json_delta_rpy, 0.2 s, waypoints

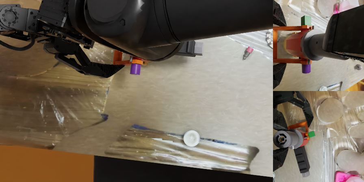R 303 4 154, 1 1 -100, -34 -94 -1, 38. L 309 34 30, -7 -69 -72, -100 10 0, 78. Camera 146 -210 901, 8 25 -96, 2 -97 -25

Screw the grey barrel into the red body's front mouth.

{"right": {"grip": 0.52}, "left": {"position": {"x": -0.1, "y": 0.0, "z": 0.0}, "rotation": {"roll": 0.0, "pitch": 0.0, "yaw": 0.1}, "grip": 0.39}}
